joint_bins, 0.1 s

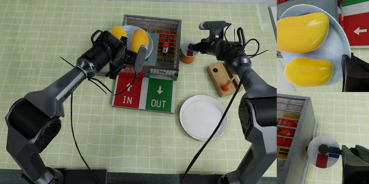R joints 5 111 -79 8 20 -5, 515 -244 106, 63 7 -77, 9 -100 -1, 17. L joints -36 108 -94 10 61 67, 396 75 152, 33 -6 -94, -91 25 -34, 3. Camera -6 0 850, 38 2 -92, 4 -100 0

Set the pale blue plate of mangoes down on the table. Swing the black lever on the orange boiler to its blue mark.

128 128 128 128 128 128 22 128 128 128 128 128 128 0
